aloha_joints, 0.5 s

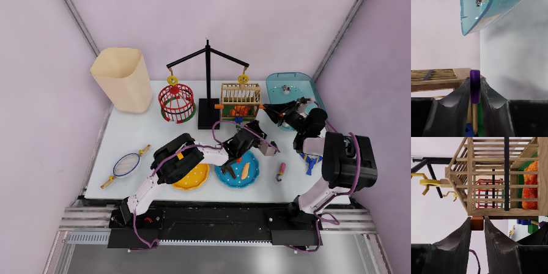R joints -9 99 37 62 -48 89, 404 -218 206, 78 63 2, 2 1 -100, 14. L joints -59 135 83 39 -15 77, 383 -190 112, 70 -68 -20, -25 3 -97, 11. Camera -123 9 849, 51 3 -86, 1 -100 -3
[-1.038, 2.355, 1.441, 0.681, -0.258, 1.349, 0.13, -0.166, 1.723, 0.637, 1.090, -0.838, 1.556, 0.16]

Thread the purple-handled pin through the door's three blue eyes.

[-1.057, 2.378, 1.480, 0.688, -0.288, 1.350, 0.00, -0.161, 1.719, 0.632, 1.087, -0.826, 1.549, 0.00]
